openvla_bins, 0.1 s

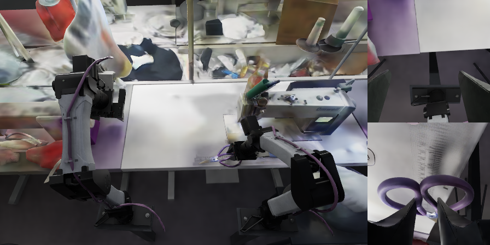R 209 149 928, -17 42 89, 10 91 -40, 26. L -265 -20 745, 5 15 99, 100 4 -6, 87. Camera 889, -2 -57 -82

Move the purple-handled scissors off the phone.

116 128 130 124 127 125 0 128 128 128 128 128 128 255
